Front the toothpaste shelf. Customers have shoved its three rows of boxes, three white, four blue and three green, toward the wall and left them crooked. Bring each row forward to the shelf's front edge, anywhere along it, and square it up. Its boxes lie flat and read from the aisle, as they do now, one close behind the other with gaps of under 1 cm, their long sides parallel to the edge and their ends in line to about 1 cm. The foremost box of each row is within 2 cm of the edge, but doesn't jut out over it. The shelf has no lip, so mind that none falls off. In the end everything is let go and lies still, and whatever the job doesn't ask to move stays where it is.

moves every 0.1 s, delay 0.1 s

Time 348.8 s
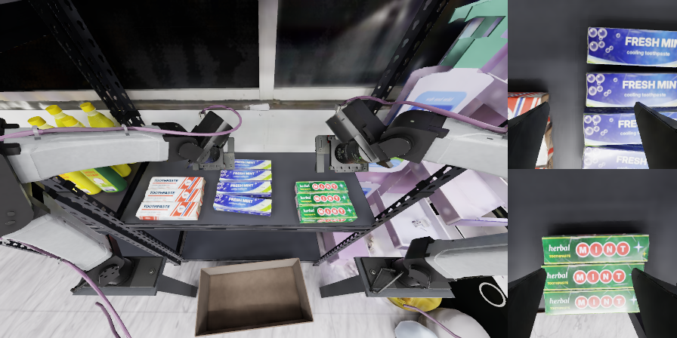C550 R556608340502577564600498499086 L470620357500570571600499501086

R501505502 L543511548511500504500
R501505502 L540512544510500504500
R501505502 L534512538509500504500
R501506501 L531511533509500504500
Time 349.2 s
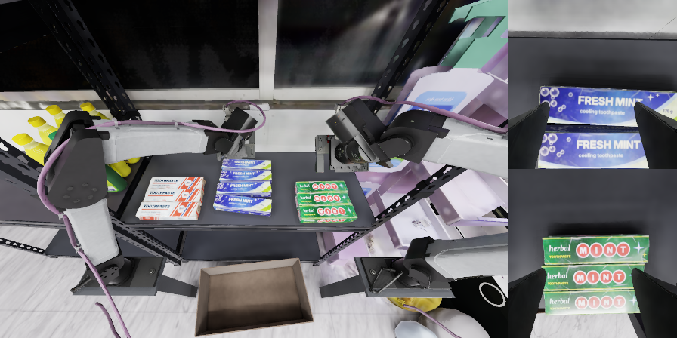C550 R556608340501577564600499500086 L484623373499562579600500502086

R502506500 L520509521506500504500
R501506499 L511508512504500504500
R501506499 L503506504502500503500
R500505499 L499505501
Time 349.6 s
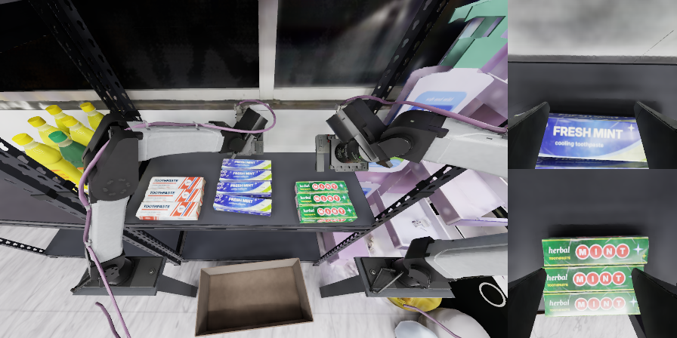C550 R557608340501577564600499499086 L489625378498558581600501502086

R500505499 L499506500
R500505499 L498506499
R500505499 L498507499
R500505499 L498507499
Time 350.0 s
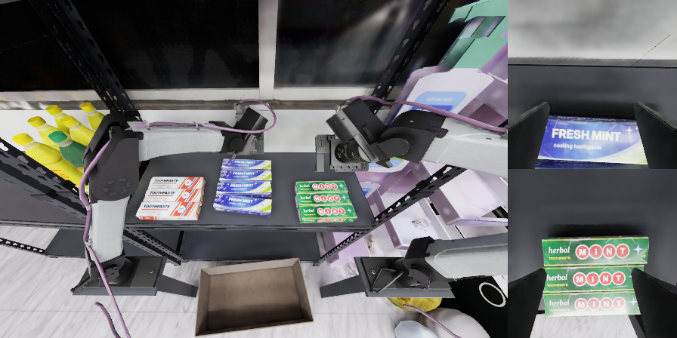C550 R557608340501577564600499499086 L489624379498558582600501502086

R500505499 L498507499
R500505499 L498507499
R500504499 L498507499
R500503499 L498507498
L497508498
L498509497
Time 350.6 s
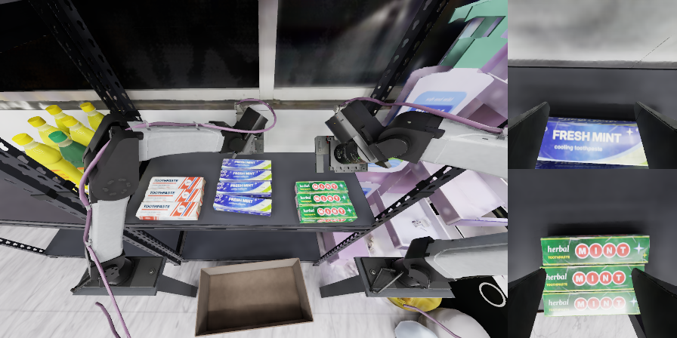C550 R557609340502577563600498500086 L489624379498557582600501502086

L498509497
L498509497
L498508497
L498516502497501502500
L498524508497501502500
L498536511496501502500
L497543512494502502500
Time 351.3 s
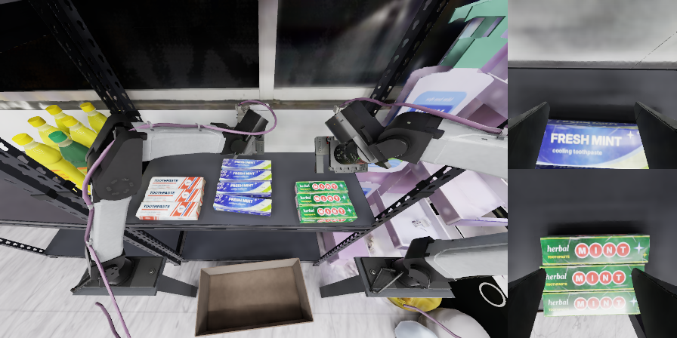C550 R557609340502578563600498500086 L490628380497557582600503501086

L495540508493501501500
L496534504493500499500
L504524490490502498500
L510519478487503498500
